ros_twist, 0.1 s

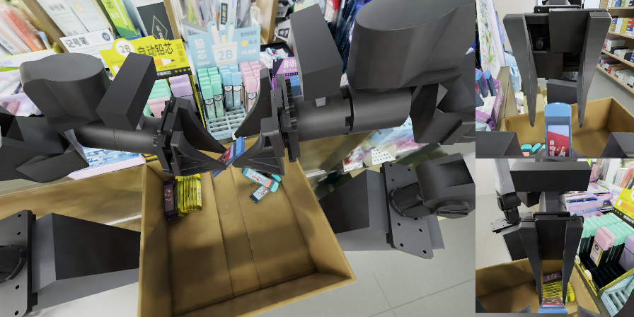R 107 -54 276, 17 92 -35, 98 -19 -1, 55. L 111 -18 244, -17 -97 -19, -98 18 1, 27. Camera -42 -28 519, 48 -7 -88, -14 -99 0

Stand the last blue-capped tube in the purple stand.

right_twist: {linear: {x: 0.000, y: 0.000, z: 0.000}, angular: {x: 0.00, y: 0.00, z: 0.00}}
right_gripper: {position: 0.056}
left_twist: {linear: {x: 0.000, y: 0.000, z: 0.000}, angular: {x: 0.00, y: 0.00, z: 0.00}}
left_gripper: {position: 0.017}
